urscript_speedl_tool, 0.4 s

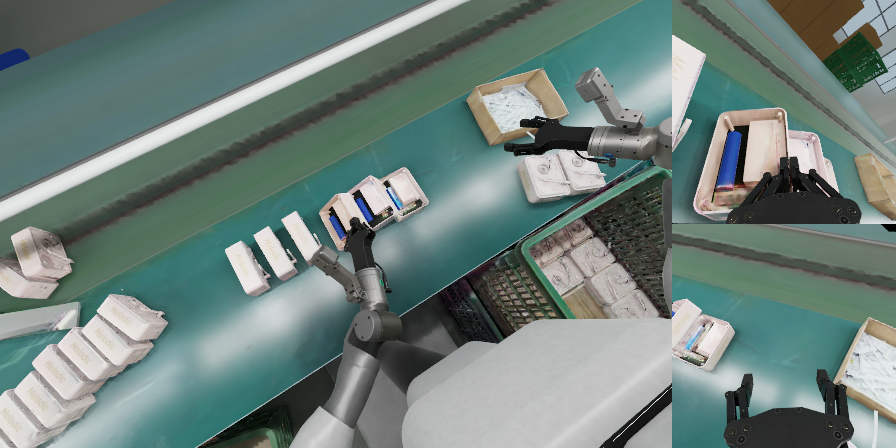R 410 614 401, -64 61 47, 61 3 79, 72. L 45 718 232, -15 27 95, 58 -75 31, 2. Camera 815, 0 95 30, 100 0 0

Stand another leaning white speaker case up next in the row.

speedl(in_tool([0.000, 0.000, 0.000, 0.00, 0.00, 0.00]), a=5) # right
rq_move(0) # right
speedl(in_tool([0.068, -0.041, -0.005, -0.29, 0.04, -0.69]), a=5) # left
rq_move(255) # left
